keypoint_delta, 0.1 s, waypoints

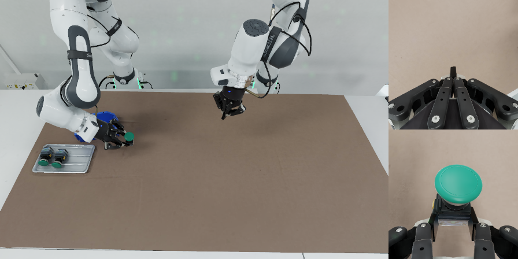R -281 803 533, 63 77 13, -1 18 -98, 39. L 125 642 540, -12 99 -6, -79 -6 61, 0. Camera 881, 1 80 60, 100 -1 0

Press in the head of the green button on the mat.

R529512502522483467530463543 L416533504485497502487498491
